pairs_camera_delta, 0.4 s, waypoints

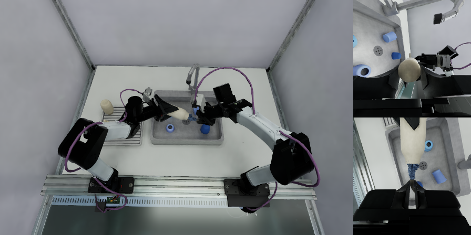R 103 14 901, -72 17 67, 25 -84 48, 11. L -14 -32 897, 85 -35 41, 25 -42 -87, 52. Camera 931, 1 -50 -86

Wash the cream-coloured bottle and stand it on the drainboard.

R: position x=-24 y=-10 z=-4 rotation rx=+0.6 ry=-2.0 rz=-2.1 grip=-11 | L: position x=+0 y=+1 z=+1 rotation rx=-0.2 ry=-0.1 rz=+0.2 grip=-41
